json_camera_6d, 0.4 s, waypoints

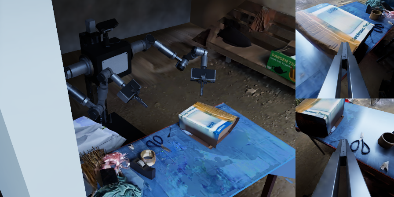R -14 44 1853, 74 68 1, -45 50 -73, 0. L 350 -31 1969, -14 92 -37, -99 -10 13, 0. Base. Camera 1264, 0 -83 -56
{"right": {"position": [-0.014, 0.044, 1.853], "rotation": [0.501, -0.537, -0.678, -0.455, 0.503, -0.735], "gripper": 0.000}, "left": {"position": [0.350, -0.031, 1.969], "rotation": [-0.080, -0.385, -0.920, -0.987, -0.097, 0.126], "gripper": 0.000}, "base": [0.000, 0.000, 0.000]}

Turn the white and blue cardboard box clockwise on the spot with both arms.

{"right": {"position": [-0.013, 0.044, 1.853], "rotation": [0.502, -0.537, -0.678, -0.455, 0.503, -0.735], "gripper": 0.000}, "left": {"position": [0.350, -0.031, 1.969], "rotation": [-0.078, -0.383, -0.920, -0.987, -0.098, 0.125], "gripper": 0.000}, "base": [0.019, 0.006, 0.006]}
